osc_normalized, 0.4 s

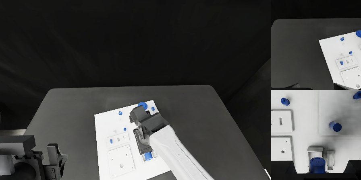R 372 -71 70, 8 3 -100, 23 -97 -1, 29. L 341 243 228, 76 -2 -65, -3 -100 0, 74. Camera 269 -7 642, 63 -4 -77, -6 -100 1

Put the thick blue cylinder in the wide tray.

[-0.003, 0.012, -0.022, 0.000, 0.000, 0.000, 1.00, 0.000, 0.000, 0.000, 0.000, 0.000, 0.000, -0.99]
